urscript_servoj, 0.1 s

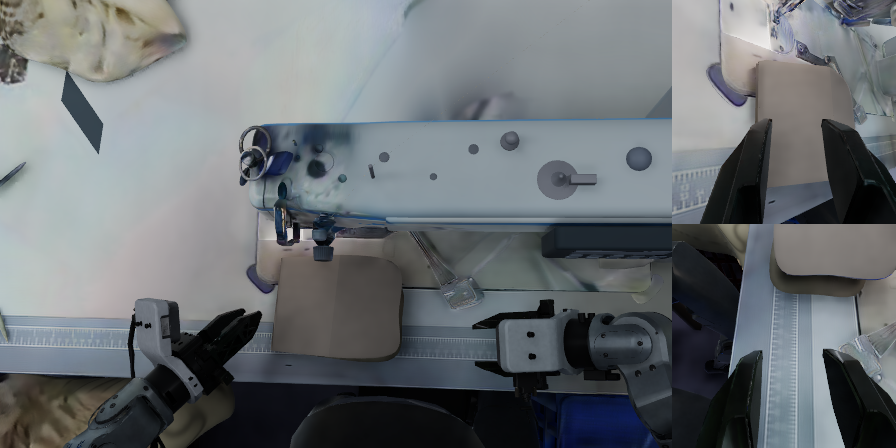R joints -5 -50 12 -31 9 15 70, 144 -78 66, -7 78 -63, 100 7 -2, 33. L joints 47 58 24 -31 -91 25 -21, 159 188 75, 67 -56 -49, -9 -72 69, 28. Camera 152 3 861, 15 11 -98, 5 -99 -10
servoj([-0.0805, -0.8721, 0.2071, -0.5456, 0.1595, 0.2598, 1.2238]) # right
rq_move(152) # right
servoj([0.8259, 1.0110, 0.4273, -0.5472, -1.5869, 0.4368, -0.3647]) # left
rq_move(168) # left

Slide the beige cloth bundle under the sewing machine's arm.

rq_move(150) # right
servoj([0.8312, 1.0297, 0.4593, -0.5206, -1.5908, 0.4415, -0.3869]) # left
rq_move(167) # left
